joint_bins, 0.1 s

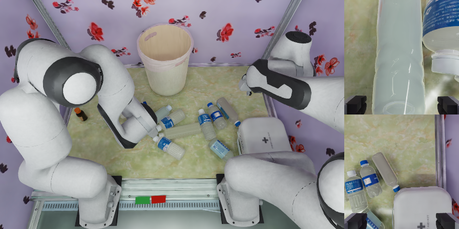R joints 3 -34 -18 -161 -13 128 43, 333 -388 277, 1 0 -100, -3 -100 0, 75. L joints -11 21 -31 -154 -81 186 133, 303 120 42, 6 -15 -99, -73 -68 6, 76. Camera -127 -27 938, 48 1 -87, -1 -100 -2

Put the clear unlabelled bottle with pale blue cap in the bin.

128 128 128 128 128 128 128 255 149 137 109 127 136 139 127 229
